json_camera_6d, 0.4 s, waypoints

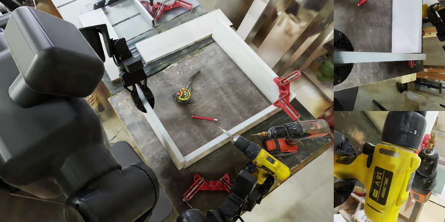R 327 210 847, 68 -38 63, 73 44 -52, 44. L -73 -13 913, 37 85 37, -85 47 -23, 19. Camera 950, 0 -41 -91
{"right": {"position": [0.327, 0.210, 0.847], "rotation": [0.080, -0.815, -0.574, 0.733, 0.439, -0.520], "gripper": 0.044}, "left": {"position": [-0.073, -0.013, 0.913], "rotation": [0.369, 0.236, -0.899, -0.854, 0.467, -0.228], "gripper": 0.019}}

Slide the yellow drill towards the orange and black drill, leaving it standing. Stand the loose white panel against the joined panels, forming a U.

{"right": {"position": [0.327, 0.210, 0.847], "rotation": [0.074, -0.820, -0.567, 0.737, 0.428, -0.523], "gripper": 0.000}, "left": {"position": [-0.068, -0.008, 0.914], "rotation": [0.355, 0.236, -0.905, -0.858, 0.465, -0.216], "gripper": 0.000}}
